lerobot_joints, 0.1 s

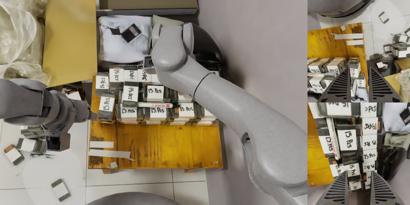R joints 34 -14 -105 -52 1 -53 72, 655 -226 157, 13 -30 -94, 97 -16 19, 66. L joints -55 36 131 -90 34 -32 -25, 569 96 140, 23 -23 -94, 22 96 -18, 54. Camera 278 11 967, 36 -15 -92, -12 -99 11
{"right_j1.pos": 34.2, "right_j2.pos": -13.6, "right_j3.pos": -104.9, "right_j4.pos": -52.3, "right_j5.pos": 0.5, "right_j6.pos": -52.9, "right_j7.pos": 72.4, "right_grip.pos": 55, "left_j1.pos": -55.1, "left_j2.pos": 35.8, "left_j3.pos": 130.8, "left_j4.pos": -89.5, "left_j5.pos": 34.2, "left_j6.pos": -32.2, "left_j7.pos": -25.2, "left_grip.pos": 45}

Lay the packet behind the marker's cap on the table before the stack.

{"right_j1.pos": 35.3, "right_j2.pos": -13.7, "right_j3.pos": -107.0, "right_j4.pos": -53.4, "right_j5.pos": 0.6, "right_j6.pos": -51.5, "right_j7.pos": 74.0, "right_grip.pos": 55, "left_j1.pos": -55.1, "left_j2.pos": 35.8, "left_j3.pos": 130.8, "left_j4.pos": -89.5, "left_j5.pos": 34.2, "left_j6.pos": -32.2, "left_j7.pos": -25.2, "left_grip.pos": 46}
